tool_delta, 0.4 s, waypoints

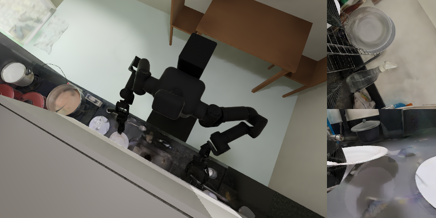R -355 1270 111, -17 58 -80, 30 80 52, 3. L 190 1079 -231, -37 23 -90, -76 49 43, 94. Camera 1357, 0 97 25, 100 0 0

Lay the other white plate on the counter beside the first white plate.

R518534491512516497497 L498434502497477479500
